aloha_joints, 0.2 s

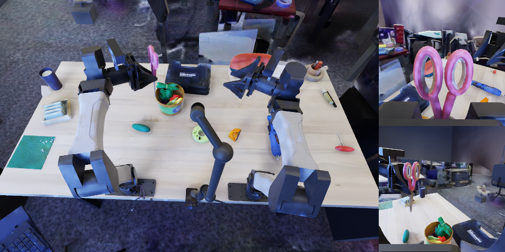R joints -6 62 51 13 -69 1, 301 -119 313, 47 88 1, 88 -47 2, 56. L joints 12 67 64 -19 70 18, 308 152 306, 51 -85 -13, -86 -51 4, 18. Camera -222 2 842, 53 2 -85, 4 -100 0
[0.203, 1.164, 1.115, -0.333, 1.220, 0.318, 0.24, -0.110, 1.087, 0.886, 0.234, -1.196, 0.010, 0.75]

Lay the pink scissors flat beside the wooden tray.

[0.415, 1.291, 1.341, -0.929, 1.120, 0.682, 0.00, -0.136, 1.073, 0.874, 0.196, -1.134, 0.018, 0.76]
